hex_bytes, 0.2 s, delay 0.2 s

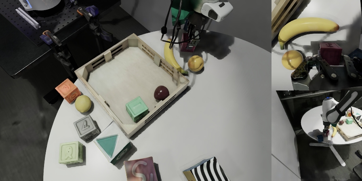R 216 540 498, 0 100 0, 7 0 100, 51. Camera 571, 0 89 46, 100 0 0

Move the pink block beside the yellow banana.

8008027F8800800800000
